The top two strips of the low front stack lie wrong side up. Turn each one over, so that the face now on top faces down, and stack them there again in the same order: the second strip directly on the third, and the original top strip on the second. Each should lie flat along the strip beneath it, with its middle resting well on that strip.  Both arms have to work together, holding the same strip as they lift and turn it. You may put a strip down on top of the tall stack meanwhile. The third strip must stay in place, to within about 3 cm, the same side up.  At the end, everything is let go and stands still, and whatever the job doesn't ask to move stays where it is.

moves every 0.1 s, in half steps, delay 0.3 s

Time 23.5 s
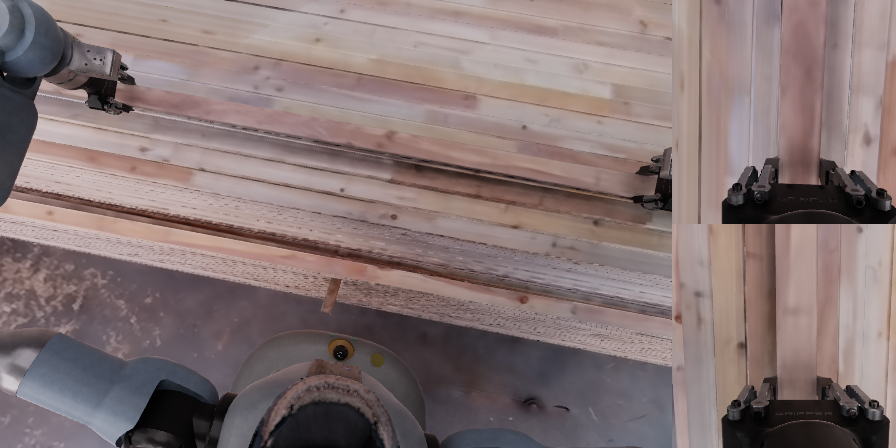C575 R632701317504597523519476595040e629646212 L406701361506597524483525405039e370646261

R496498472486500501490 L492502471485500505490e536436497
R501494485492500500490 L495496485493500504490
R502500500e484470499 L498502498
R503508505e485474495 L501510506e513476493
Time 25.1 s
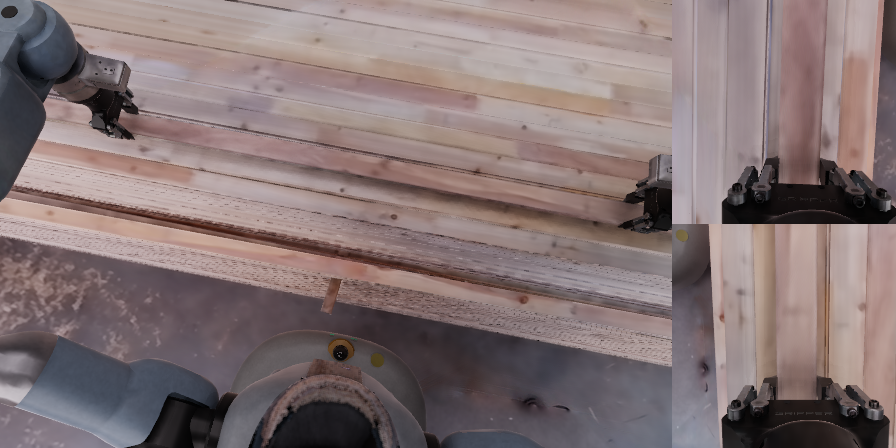C575 R630710307501600506519494598040e616622214 L404710351503600507482507402039e382623258

R501500506e492488500 L499500504
R503500505 L499500504
R501500506 L499500504
R501500506 L499500504
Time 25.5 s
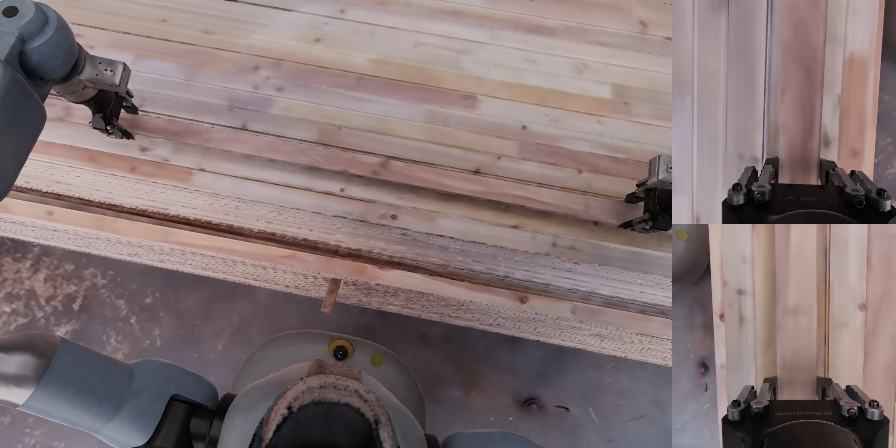C575 R630710307501600506519494598040e615621214 L404710351503600507482508402039e385620258

R501500506 L499498504
R501500506 L499498504
R501500506504500499516 L499500504502500502516
R501500506504500499516 L499500504502500502516
R501500506502500500514 L499498504502500500514
R503496504502500500505 L501496504500500500505
R503496504 L501496504
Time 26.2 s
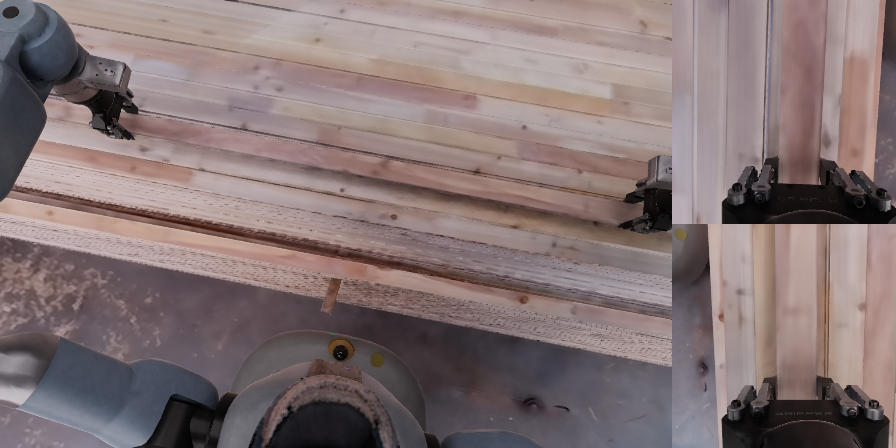C575 R630710307501600507519493598045e615621214 L404710351502600508482508402045e385620258

R501496504
hold
R500474502 L502476500
R500452502 L502452500
